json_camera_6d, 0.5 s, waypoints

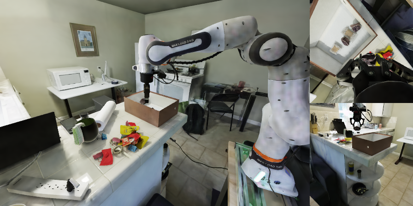R -50 -20 741, -4 91 41, 7 41 -91, 55. Camera 471, 2 -91 -42
{"arm": {"position": [-0.050, -0.020, 0.741], "rotation": [0.997, 0.003, 0.083, 0.075, 0.411, -0.909], "gripper": 0.055}}

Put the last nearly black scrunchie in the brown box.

{"arm": {"position": [-0.009, -0.031, 0.782], "rotation": [0.994, -0.016, 0.112, 0.108, 0.412, -0.905], "gripper": 0.015}}
